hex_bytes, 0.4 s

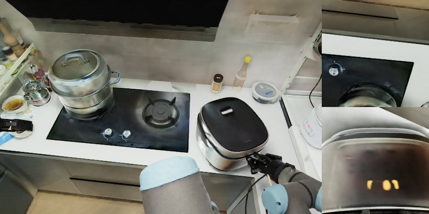R 372 803 407, -27 62 74, -94 -1 -34, 33. L -447 555 378, 0 87 49, -100 1 -2, 88. Camera 929, 0 77 64, 100 0 0

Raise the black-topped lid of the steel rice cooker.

6FE80275E8008008009D9800800800800800800000
